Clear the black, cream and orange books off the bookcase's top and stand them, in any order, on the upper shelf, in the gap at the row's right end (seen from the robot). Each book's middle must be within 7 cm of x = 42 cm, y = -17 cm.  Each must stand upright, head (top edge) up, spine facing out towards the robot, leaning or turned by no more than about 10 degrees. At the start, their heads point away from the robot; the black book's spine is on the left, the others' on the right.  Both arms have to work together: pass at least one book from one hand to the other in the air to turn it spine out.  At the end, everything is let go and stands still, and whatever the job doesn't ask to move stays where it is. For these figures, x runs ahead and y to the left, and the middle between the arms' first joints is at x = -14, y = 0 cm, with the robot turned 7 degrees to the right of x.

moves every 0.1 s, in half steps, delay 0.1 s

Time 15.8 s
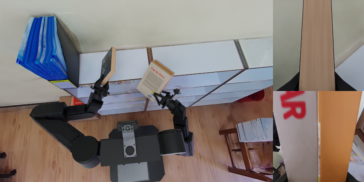C571 R528718326426502567553562557051e587766239 L454696346535473590582556485027e367701293

R497572486515516479490 L528502500493514464490
R492586490513516478490 L523500500492512462490
R486592491511514479490 L525498499494514462490
R485590489511514479490 L526500496493514464490
R484588487512514480490 L523500498493514464490
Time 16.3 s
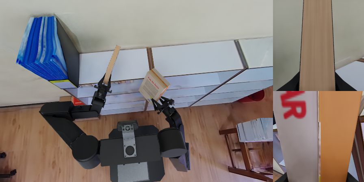C571 R527733323437502578574531559051e579765219 L459695348534468588593525474027e373710297

R483588485512514480490e430494430 L523500498493516464490
R487562490503508492490e449498456 L516500496498508477490
R489560494501510497490 L515500494498508479490
R487562494511512489490 L518502495498512477490
R482578488505512490490 L516504498495510476490
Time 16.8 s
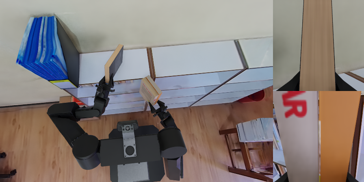C571 R524747321445501584583508555051e566765208 L461694349532463587594500466027e377720298

R483584489500514496490 L516508498493510477490
R478582493500512500490 L519506499495512476490
R474582493501512502490e472492479 L515502499497510475490
R479560491497508503490e501490487 L509506501496506484490
R472560494494506502490 L511510502494508485490
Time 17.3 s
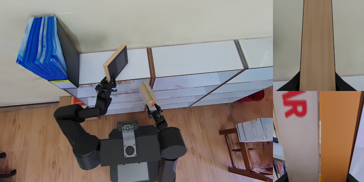C571 R522764321456500590590499544051e553764201 L464694349531462587589480460027e380730295

R469562503499510503490 L512508504497510480490
R464574512498516505490 L515510505495510476490e529560480
R469552508496510506490e496508512 L511516506494504485490e524546484
R460526524498512507490e498518529 L507518508494504483490
R452508542504516500490 L512516508493510481490
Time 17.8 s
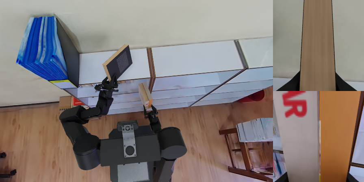C571 R518779323467503594594500533051e546766203 L466694349531460586582466455027e384739292

R441510559503522503490 L514514508493510477490
R448504533502514510490e477524539 L508514505494506485490
R455502533501510504490e508524548 L509516507494506485490
R458506542503508497490 L511516506495508481490
R463502538504508499490e493522550 L510512505497504486490e523532487
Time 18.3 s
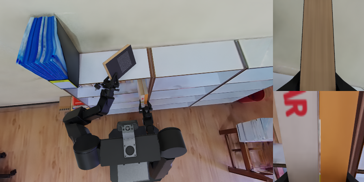C571 R511781334483503598598500517051e542771212 L467695350531459586573452451027e388745290

R465490514e514514531 L510514503498502494490e514518492
R462494517503502501490 L510518505494506490490
R476500520 L510512503496506489490
R472496545503506501490e500520562 L512514504495508482490
R471494558e514524580 L516516507492512475490
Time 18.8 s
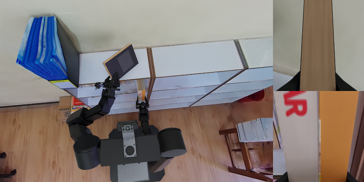C571 R507782342491504599600501509051e539775223 L468695351530457585566444449027e391749288

R470496555506496498490 L512518508491510478490
R475500552505498496490 L513518510492510475490
R478508554e516512575 L514520509491512471490
R480506548e524510572 L514516508493508477490
R475496551507494495490 L516518507491512476490
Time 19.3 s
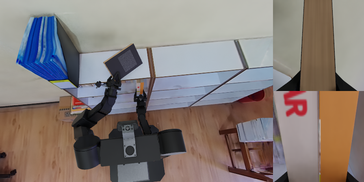C571 R504783357493503600600502507051e540779239 L471697352529456585547430447027e397756284

R477504552 L516518507490514469490
R483508539 L511514506494508479490
R485500538e513500555 L513518506493508481490
R485502534e515498556 L513520506492510479490
R478500538504496494490 L513514506493508477490
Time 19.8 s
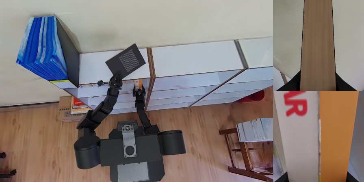C571 R501783368492502600600503508051e541780252 L473699354529455585529420448027e403762281

R482500526502496495490 L512514504495506482490
R489508515 L512516504495508482490
R493512509 L514516503493510481490
R494518507e516496526 L514516503494508483490
R496522506e521496526 L513514501494508483490
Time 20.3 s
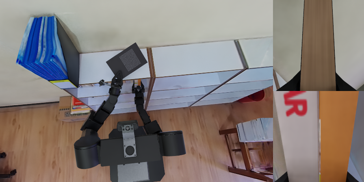C571 R499784374491501600600502509051e543780260 L474699355527454585513415449027e409765279

R490522502502496493490 L511514500495506487490
R495520498 L514514503495508481490
R493518494 L517516504491514471490
R495518493 L517516504492512475490
R495518493e515498511 L510516503496504489490
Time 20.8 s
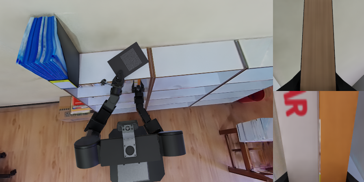C571 R499784375491500600600502509051e544779264 L476700356526453584496412452027e414768277

R495518493e515498511 L507514502
R495516493498498494490 L507510497
R498516494 L509508496
R498514494 L509508496
R500512496 L507506497
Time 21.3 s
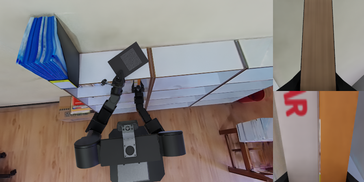C571 R499784375491499600600501509051e546779265 L476701356525453585493412454027e416769276

R499510496 L507506497
R499510496 L506504498
R499506496 L506502498
R499506498
R499506498
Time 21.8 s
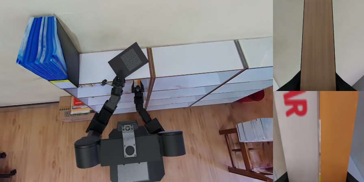C571 R499785375491499600600501509051e546779265 L477702356525454585492412454027e416770275

R499506498
R499504498
R499504498
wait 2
R500502500500500500514
R500502500500500500509
R500502500500500500508
R505496502
R505496502
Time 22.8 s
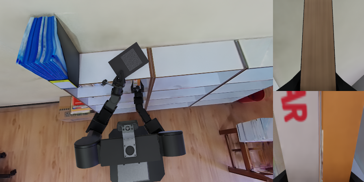C571 R498786374490500600600500510059e546779265 L477702356525454585492412454027e416770275

R504496500
R507482478
R507468457
R508454437
R507448435e540500459
R519434428503494507500e559496454
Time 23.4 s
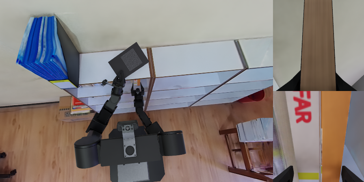C571 R499783366492502600600501508059e548779258 L477702356525454585492412454027e416770275

R524426418502486512500
R536420409504488516500
R533420408504488516500
R532418410502488516500
R534418410502488516500
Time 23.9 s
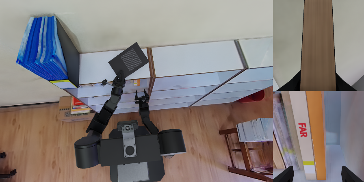C571 R506770347483502599598509516059e562777244 L477702356525454585492412454027e416770275

R521442443504492511500e552480469
R508468476504496505500e528490496
R495484498
R499490503
R499492503
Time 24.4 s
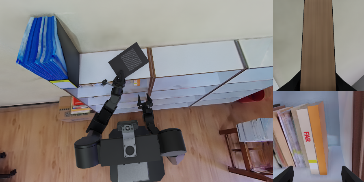C571 R510762337479501598597514521059e570774236 L477702356525454585492412454027e416770275

R499494503
R498494501
R497496499
hold
hold
R502496499
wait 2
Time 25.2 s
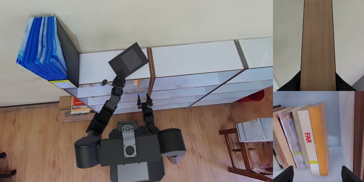C571 R509762337479500598597514521059e571774237 L477702356525454585492412454027e416770275

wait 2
R501476497499494515494
R503450492499486530494
R512428491504486533500
R521424494506488532500
R517428494506488532500
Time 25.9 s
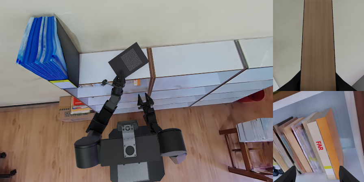C571 R508753336469497595589535531052e575772238 L477702356525454585492412454027e416770275

R517428494505488530500
R514430497503486531500e525492516
R511428500504486533500e519494521
R508426505503486531500
R505428509500488532500
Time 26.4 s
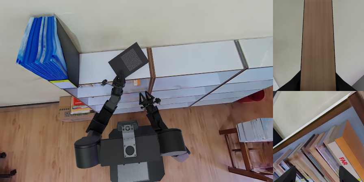C571 R509738334458485589568560542052e579771241 L477702356525454585492412454027e416770275

R499426515500486532500
R495426521500486534500
R490424530498488535500
R485426534496486534500
R484424536496486534500
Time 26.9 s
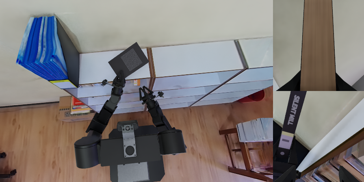C571 R505722338449476583541578548052e574773251 L477702356525454585492412454027e416770275

R484426541495486532500
R481426540494484534500
R482428541492484535500
R493460531495494521500
R502486516500502506500
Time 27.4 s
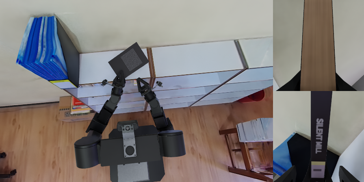C571 R499704345444465575509588547052e560777268 L477702356525454585492412454027e416770275

R504514511
R505518513495504498500
R505516513496504500500
R504516511
R504514509
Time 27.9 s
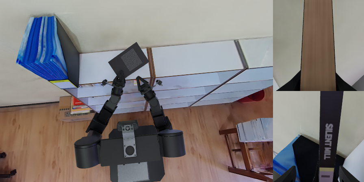C571 R499703346445464575507588548052e557777271 L477702356525454585492412454027e416770275

R502508506
R501502504
hold
hold
hold
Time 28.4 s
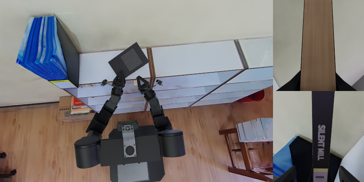C571 R500704347445465576509588546052e557777271 L477702356525454585492412454027e416770275

hold
R489498517
R480494531
R477490530
R477484524
R479490517
R479490519
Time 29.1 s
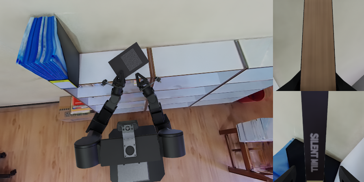C571 R498704353446466577509589546052e554776275 L477702356525454585492412454027e416770275

R480488514
R483488511
R482488509
R484486508
R482486509
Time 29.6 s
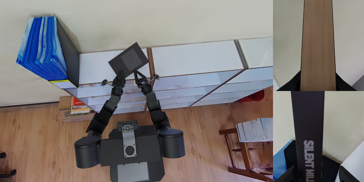C571 R495703356446466577509589545052e553775278 L477702356525454585492412454027e416770275

R483486506
R485488501502498499460
R489490498502498499460
R490492497503496501462
R493496498500498500474 L499492498
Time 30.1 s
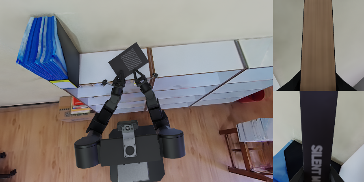C571 R494702358446466577509588546028e551775281 L477703357525455586493411455027e416770275

R493498498500498500474 L499494498
R493496498500498500474 L499494498
R493498498 L499494498
R495498498 L499494498
R496500500 L501496497
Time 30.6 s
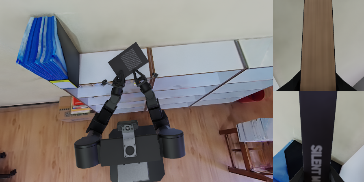C571 R494702358446465577509588546027e551774281 L476702356524454585493411455027e416770275

R496500500 L501496497
L501496497
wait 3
L502498499500502500530
L502498499500502500530
L500500500500500500527
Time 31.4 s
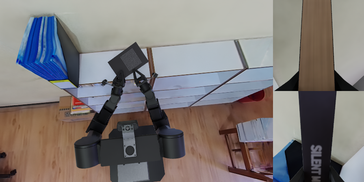C571 R493702358446466577509588546027e551774282 L477701356525453585492412454039e416770275

R506494498 L498508505498498501507
R507492497 L498512507
R507492495 L498512507
R505492496 L498512507
R504496499 L490522480
R504498499 L481532451
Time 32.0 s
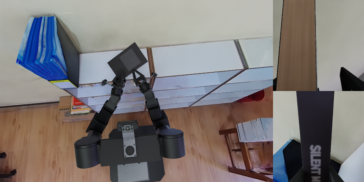C571 R493703358445467577509589545027e551774282 L477701355525452584491412453057e416770274

R504498500 L477534434
R527502481505502490490 L459526439
R547506460509500479490 L443514451
R565506451511502474490 L435510459
R572510453511504472490 L420500465502494499500
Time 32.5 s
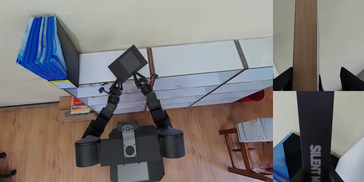C571 R495703353440469574515587548027e558774279 L470707344528454584491411455057e407771261

R567510453511502472490 L418494465
R559496443514500475490 L425512473497496503500
R558490439517500476490 L427522477493496505500
R557492437516498475490 L423516474497496503500
R554498440512498476490 L426514475497496503500
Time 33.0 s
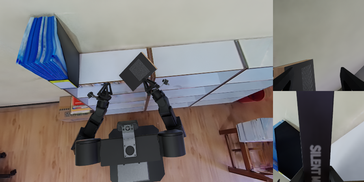C571 R510708344435479573534578553027e580769268 L453705336526451583489413452057e394766247

R552502441513500473490 L454518488495496504500
R552506439514498471490 L480512497495496504500
R544504447511498474490 L494510502e490492495
R538520453511504472490 L494506500
R533528451518506469490 L496508501
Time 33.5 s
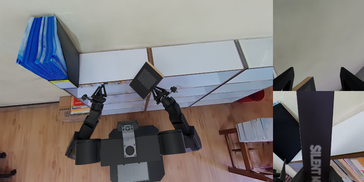C571 R523712333431489572550563559027e599759249 L446706333525451584490413452057e388763240

R524550452517510466490 L496510501
R517562461514510465490 L496506501
R504562471514510469490 L498506501
R501572480514514469490e472504434 L498506501
R494550490505508485490e468514457 L500504500
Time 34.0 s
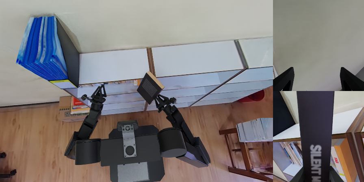C571 R528725324436497577572533561027e604751229 L446706333525452584491412453057e387762240

R494550490505510492490
R490554485515512477490
R492552484503508486490
R488556485501510491490
R489552487512512482490
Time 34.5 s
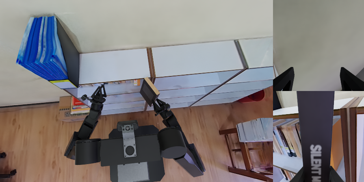C571 R527739322444501583582515555027e595754218 L446707333525453584491412453057e387762239

R489554487506512489490
R487566488502514493490
R487564494505520492490
R482568492500522496490
R477570502497526499490
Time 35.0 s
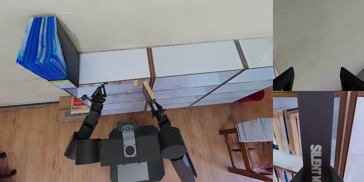C571 R525753321457500590590499543027e582758210 L446707333525453584491412453057e387762239

R473566515499530503490
R475542514498522507490
R468520534500522504490
R467502553504528499490
R466492550505522507490
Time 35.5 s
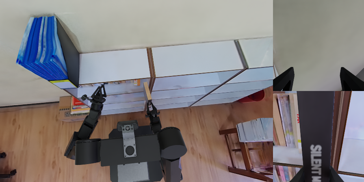C571 R521767325481504598598497520027e562765206 L446707333525453584491412453057e387762239

R466492550505510507490e467536560 Le491494504
R482500558504508499490e504536578 Le491494504
R482496558505502496490
R479492557506498498490
R486498563
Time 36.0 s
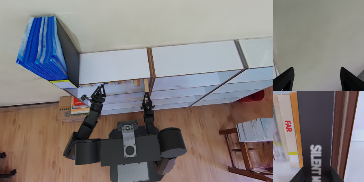C571 R516768338491503600600501509027e550774220 L445707333525453585492412454057e386761239

R489496556e517520571
R492494557e521518576
R484498560
R484506575
R489502571
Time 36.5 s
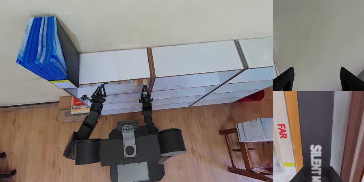C571 R513770352491502600600500509027e551778235 L446707333525454585492412454057e386761239

R495498547e514504559
R500498539e518502551
R493498537
R493500537
R494500530
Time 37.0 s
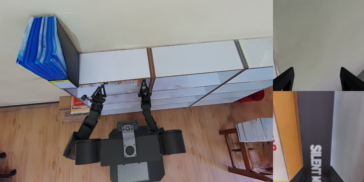C571 R512772363492501600600500508027e552779248 L446707333525454585492412454057e386761239

R498500522
R499506515e514498525
R501510513e517498521
R497512510
R500512511
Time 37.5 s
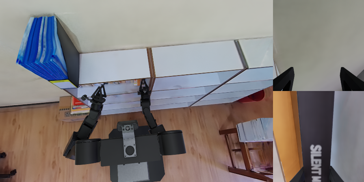C571 R511772367491500600600501509027e552779253 L446707333525454585492412454057e386761239

R499516509
R498516507
R500516504
R501514502
R501514502
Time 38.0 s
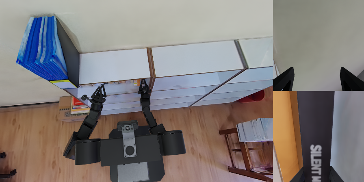C571 R511773368491498600600500509027e552779254 L446707333525454585492412454057e386761239

R501512502
R501512502
R501512502
R500512500
R499512498
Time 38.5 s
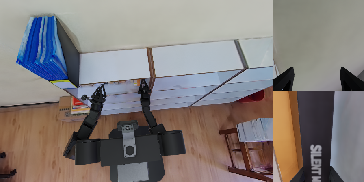C571 R511773369491498600600501509027e552779255 L446707333525454585492412454057e386761239

R499510498
R499510498
R499510498
R500510500
R500508500
R500506500
R501506497
R501506497
R502504499
R501504497
R501504497
R502504499
R501504497
R501504497
R502504499
R501504497
hold
R501504497498500501514
R501504497498500501507
R501504497500500500506
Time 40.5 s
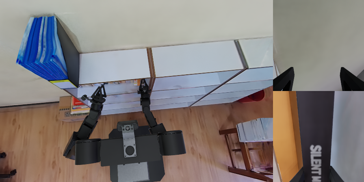C571 R511775369491500600600500509031e553779255 L446707333525454585492412454057e386761239

R502478499507500502500
R499472503507500502500
R499476503505500502500
R504466481
R505456457
